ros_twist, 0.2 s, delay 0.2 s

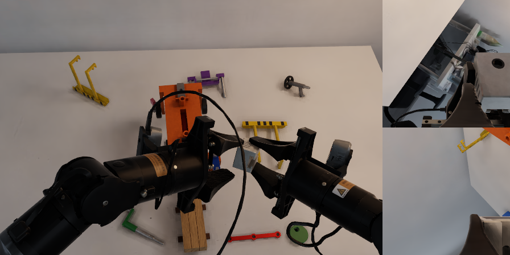R 275 -86 321, 69 65 -32, -56 20 -80, 36. L 257 -39 344, 41 -78 -48, 56 -21 80, 51. Camera 15 26 813, 54 -2 -84, -3 -100 0

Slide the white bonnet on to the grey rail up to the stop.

right_twist: {linear: {x: 0.000, y: 0.000, z: 0.000}, angular: {x: 0.00, y: 0.00, z: 0.00}}
right_gripper: {position: 0.000}
left_twist: {linear: {x: 0.006, y: -0.020, z: -0.010}, angular: {x: 0.00, y: 0.00, z: 0.00}}
left_gripper: {position: 0.052}
